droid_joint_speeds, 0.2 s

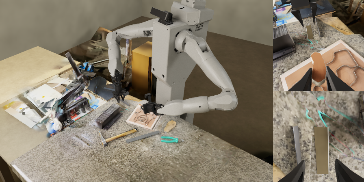R joints -54 -57 91 114 -6 -44 49, 395 -146 48, -4 19 -98, 99 14 -1, 44. L joints 5 63 -45 -117 24 -2 39, 345 94 118, 4 -90 -44, -99 1 -11, 22. Camera 1234 1320 1295, -46 -68 -56, -83 56 0

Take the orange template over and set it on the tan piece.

[0.01, 0.07, 0.08, -0.13, 0.06, 0.02, 0.03, 0.50, -0.39, 0.36, 0.09, -0.08, 0.21, -0.32, -0.37, 1.00]
